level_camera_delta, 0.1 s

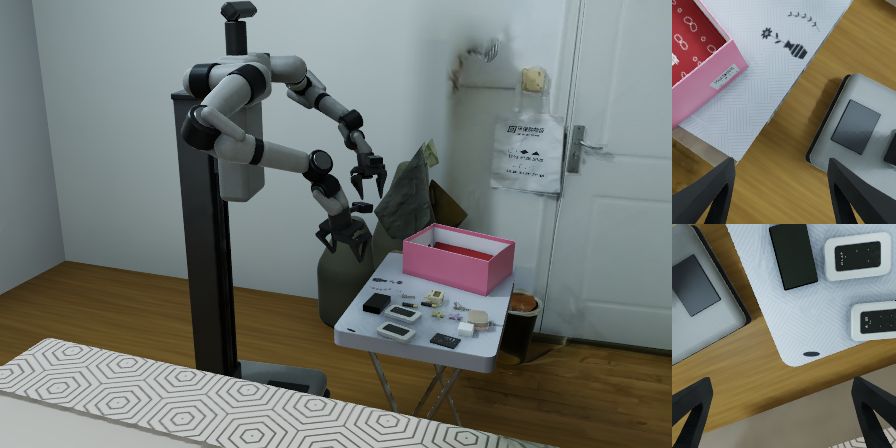R 28 645 1547, 17 97 20, 75 0 -66, 89. L 112 620 1964, 13 86 -49, -97 1 -25, 58. Base. Camera 837, 0 34 94, 100 0 0

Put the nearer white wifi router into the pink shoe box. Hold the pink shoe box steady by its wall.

R500500500500500500500 L500500500500500500501 B510499503
